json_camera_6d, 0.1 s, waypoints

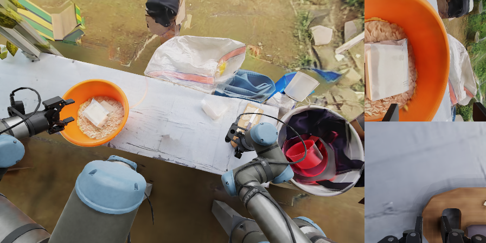R 267 118 890, 0 24 97, 48 -85 22, 25. L -439 -48 749, 48 -38 79, 34 -75 -57, 87. Camera 923, 0 -25 -97
{"right": {"position": [0.267, 0.118, 0.890], "rotation": [-0.878, -0.465, 0.113, 0.478, -0.851, 0.217], "gripper": 0.025}, "left": {"position": [-0.439, -0.048, 0.749], "rotation": [-0.807, -0.542, 0.232, 0.339, -0.749, -0.569], "gripper": 0.087}}

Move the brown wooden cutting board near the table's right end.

{"right": {"position": [0.268, 0.121, 0.898], "rotation": [-0.879, -0.462, 0.116, 0.477, -0.852, 0.218], "gripper": 0.000}, "left": {"position": [-0.439, -0.048, 0.749], "rotation": [-0.808, -0.542, 0.233, 0.338, -0.749, -0.570], "gripper": 0.087}}
